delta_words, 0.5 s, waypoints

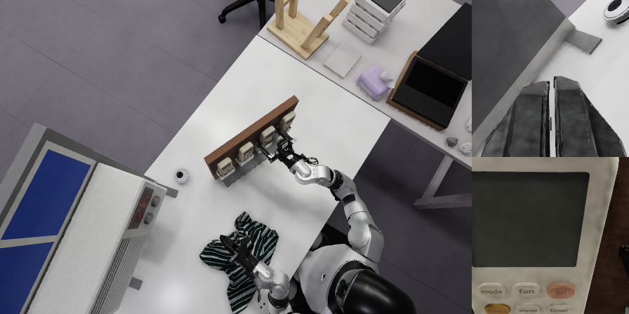R 110 853 270, -59 21 78, 80 0 61, 68. L -38 913 -57, -75 21 63, 58 67 47, 0. Camera 1089, 0 97 23, 100 0 0

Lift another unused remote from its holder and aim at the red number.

R left 5 up 2 tipaway 0 close 67 L right 0
